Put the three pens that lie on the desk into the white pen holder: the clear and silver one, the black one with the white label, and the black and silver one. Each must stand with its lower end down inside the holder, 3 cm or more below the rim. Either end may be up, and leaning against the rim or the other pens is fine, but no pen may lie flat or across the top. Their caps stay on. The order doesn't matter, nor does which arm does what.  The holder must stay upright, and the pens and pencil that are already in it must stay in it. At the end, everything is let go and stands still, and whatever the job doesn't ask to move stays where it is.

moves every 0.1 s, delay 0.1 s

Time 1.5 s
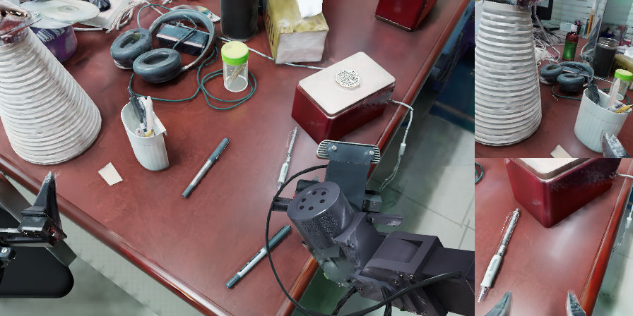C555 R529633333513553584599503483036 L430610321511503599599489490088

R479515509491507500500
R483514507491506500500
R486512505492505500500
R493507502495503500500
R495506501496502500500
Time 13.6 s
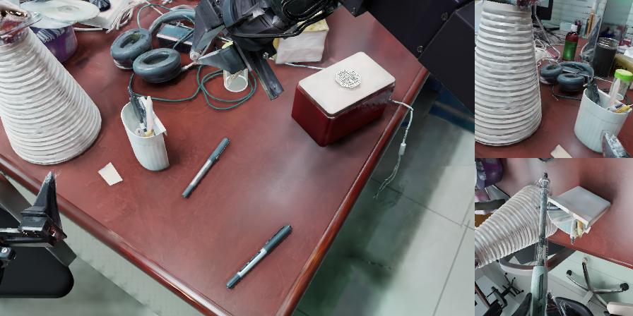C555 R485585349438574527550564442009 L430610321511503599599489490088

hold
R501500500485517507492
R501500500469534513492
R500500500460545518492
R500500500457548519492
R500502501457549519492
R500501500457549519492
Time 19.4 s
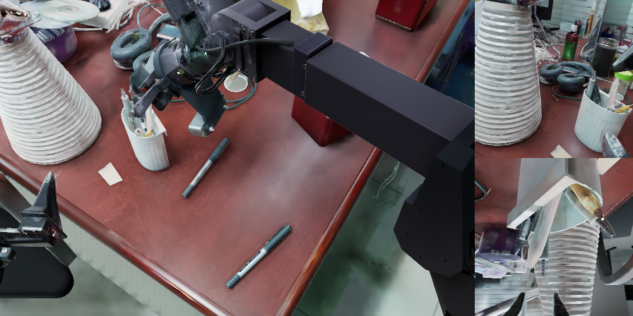C555 R464604359433568529460500408018 L430610321511503599599489490088

R519491477504490482500
R519500474504490480500
R519507473504490480505
R518510473505490480505
R518512472506490481505
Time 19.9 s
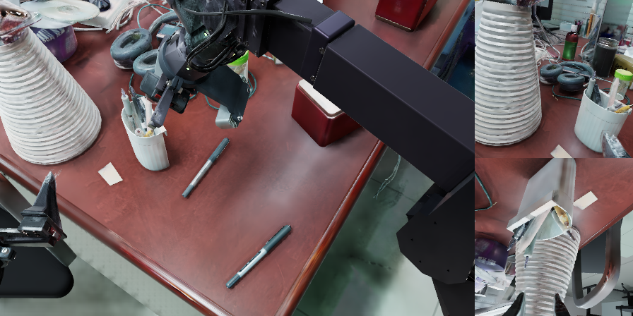C555 R472604347452584525479516404022 L430610321511503599599489490088

R518514471506490481500
R517516471506490481500
R517517472506490481500
R517518472506490481500
R517519472506490480500
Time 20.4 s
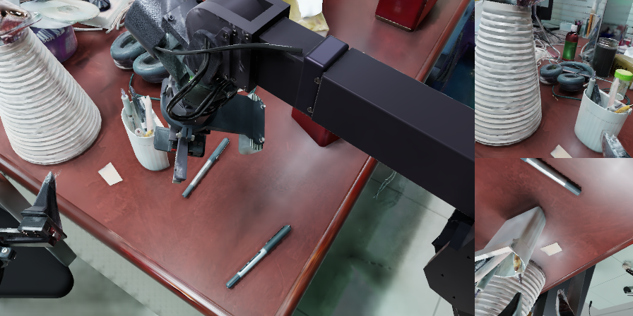C555 R478612334472593525499526403023 L430610321511503599599489490088

R517520472506491480500
R518520471506491481500
R518520472506491481500
R517520473507490481500
R517521474507490481500
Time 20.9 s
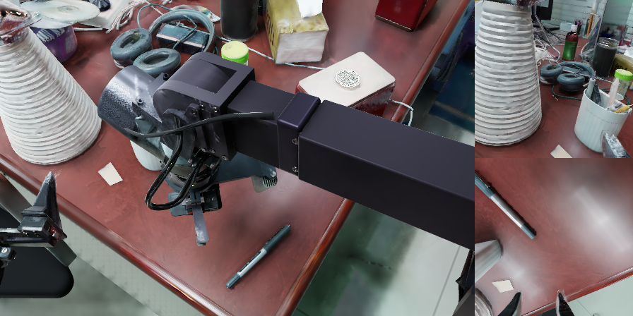C555 R484622321495595530523530408023 L430610321511503599599489490088

R518521475506491480500
R517519476506491480500
R518520477507491480500
R518522477507490480500
R516520481506491481500
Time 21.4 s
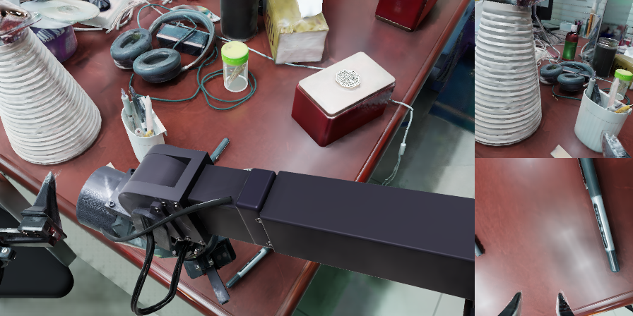C555 R490632308516591539546528416023 L430610321511503599599489490088

R512513489505494486500
R512511492504495487500
R511510492504495487500
R512510492504495487500
R510508493504496490500
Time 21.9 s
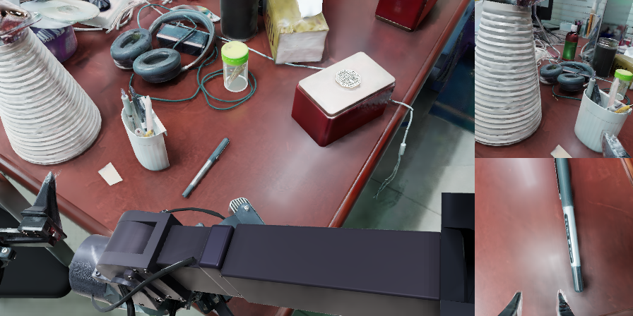C555 R493638302528585545559522422023 L430610321511503599599489490088

R509506497504497491500
R509505498504497490500
R509506498504497490500
R508505498503496490500
R508505498503496491500
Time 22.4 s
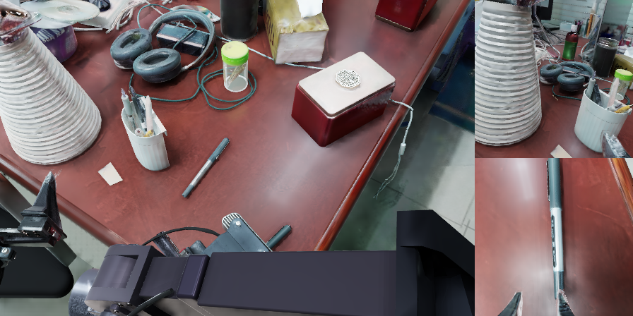C555 R494642301535580550565518426023 L430610321511503599599489490088

R508503499503497492500
R507500500503498494500
R506499501502499496500
R505498501502500497500
R505498501501500497500
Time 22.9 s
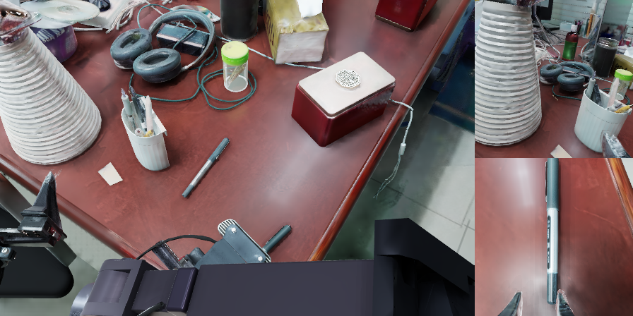C555 R495643300537577551567516428023 L430610321511503599599489490088

R505498501501500497500
R504499501
R502499500
hold
hold
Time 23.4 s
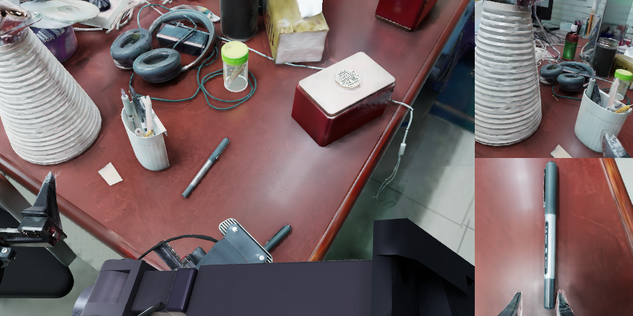C555 R496642300539576552568515428023 L430610321511503599599489490088

hold
hold
R503503500
R505505501
R504508503
R502509505
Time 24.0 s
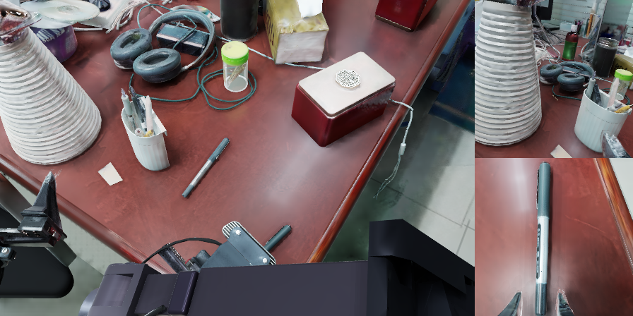C555 R498645300540576552568514428023 L430610321511503599599489490088

R501509505
R501508505
R500504503500499501476
R499501502500499500476
R499500501500499500489
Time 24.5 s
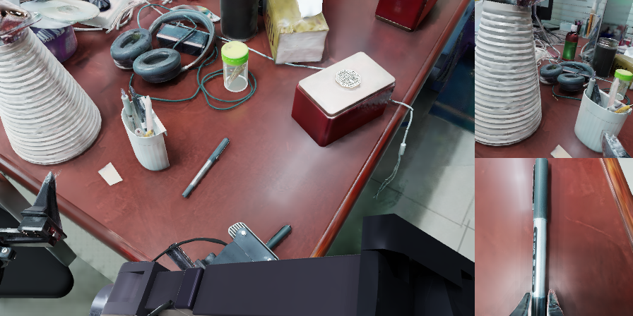C555 R499648302539576552567515428009 L430610321511503599599489490088

R499499501500499501492
R499499501500499501492
R499499501500500501492
R499495500
R499490500
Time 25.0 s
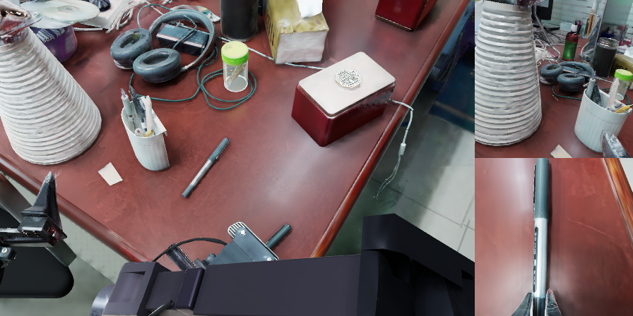C555 R499648302539576553568515428009 L430610321511503599599489490088

R499481500
R501474499
R499469505499498506492
R496467510497496512492
R491465517496495516492
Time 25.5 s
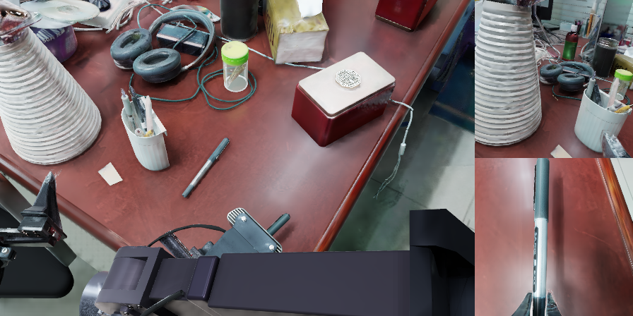C555 R497635304531579553568520430009 L430610321511503599599489490088

R489466521495494517492
R486465524495493517492
R483463526496493518492
R481462528496493518492
R481462529496493519492
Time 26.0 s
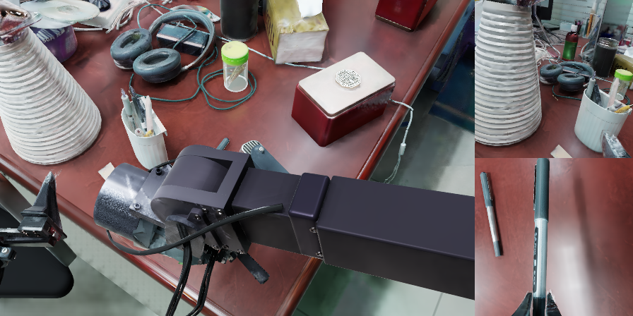C555 R492618316506586550566534433009 L430610321511503599599489490088

R481461530496493519492
R480461530496492519492
R479461530496492519492
R479463529496492519492
R480466528496492518492
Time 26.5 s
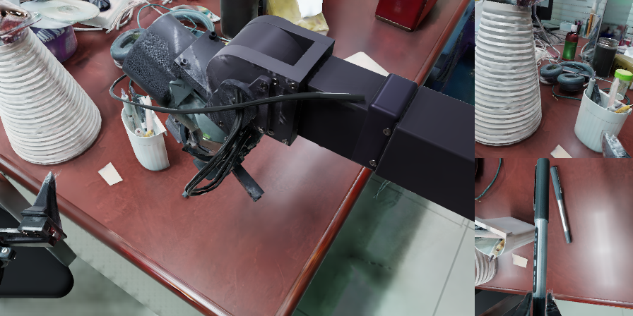C555 R485600331476586545559549436009 L430610321511503599599489490088

R480467526496492518492
R481469524496492519492
R483472522496492519492
R484475518496492519492
R485478514497492520492
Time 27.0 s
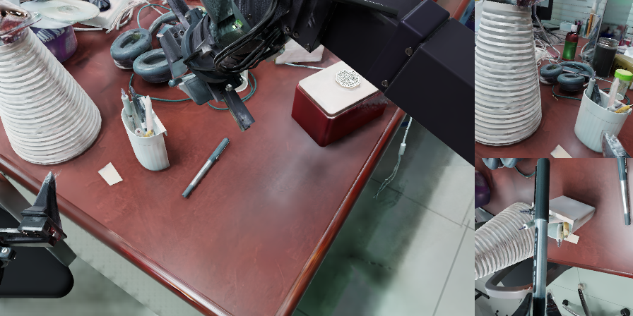C555 R480587344451579537549560437009 L430610321511503599599489490088

R488485507498494514492
R490491502500496508492
R493494499501497504492
R494495500501498503492
R494495500501498503492
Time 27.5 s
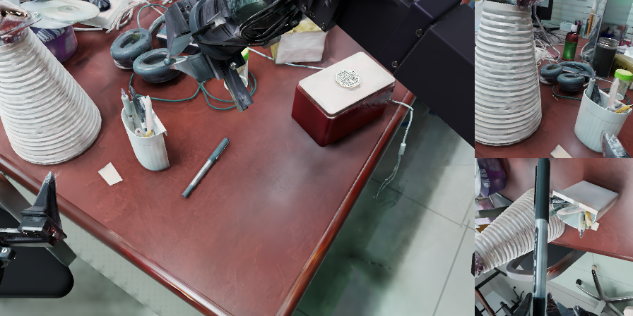C555 R479584346442574534545563437009 L430610321511503599599489490088

R494495499501498503492
R495496500501498502492
R497497500
hold
hold
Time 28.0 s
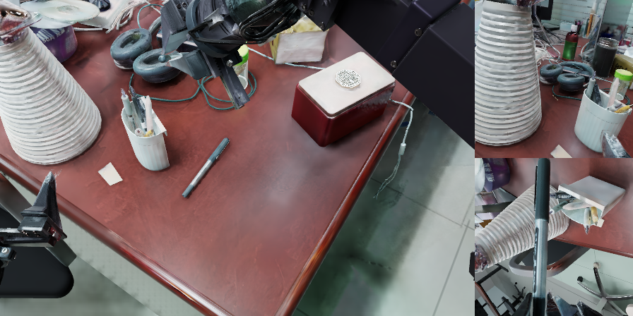C555 R477583346440573533544565438009 L430610321511503599599489490088

hold
R500500500485517509492
R500500500471534517492
R500500500461545522492
R501498500459547523492
R501497499459548523492
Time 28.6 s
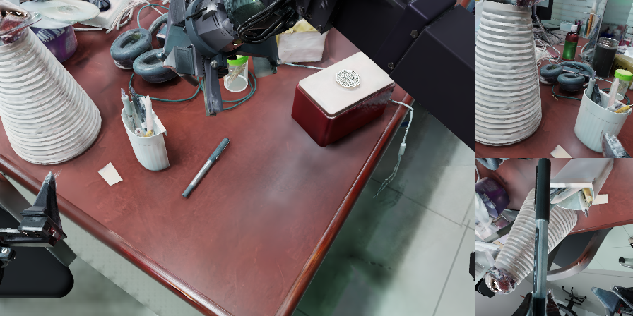C555 R477584347440573533495537407009 L430610321511503599599489490088

R501497499458549523492
R490497505473532518492
R479499512489515511492
R473502515499504507492
R474502514501502506492
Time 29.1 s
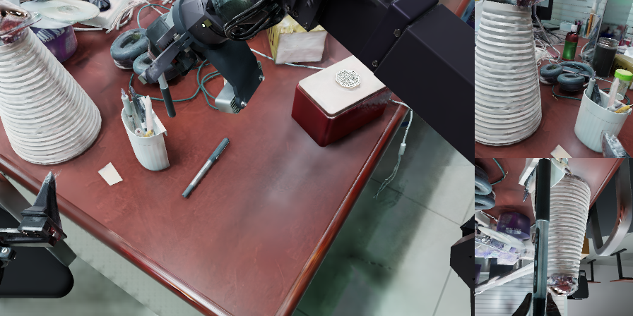C555 R471584350436569534453500412009 L430610321511503599599489490088

R477500513502502506492
R479500512503501506492
R481502511503501506492
R483501511503501506492
R484502509503501506492
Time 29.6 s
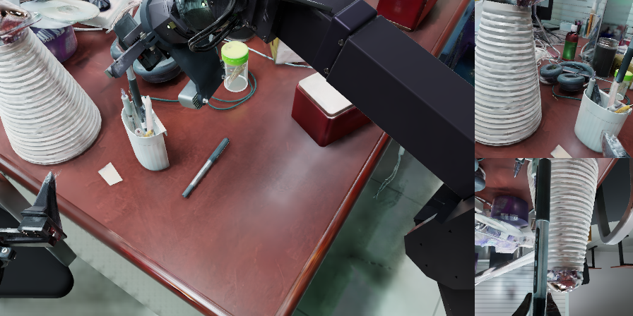C555 R462585356431561538452500412009 L430610321511503599599489490088

R486504508502501506492
R490512505501501503492
R494521504499501500492
R497525502
R498523502499501499492
